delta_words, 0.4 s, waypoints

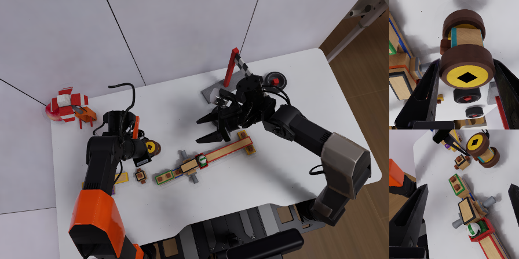R 13 601 169, -90 39 -21, 5 55 84, 79. L -156 714 141, 24 95 20, -37 -10 92, 51. Camera 823, 0 96 28, 100 0 0

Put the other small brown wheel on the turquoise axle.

R right 59 up 29 near 32 tipaway 1 cw 1 tipleft 4 close 9 L right 4 up 15 near 10 tipaway 5 cw 10 close 16
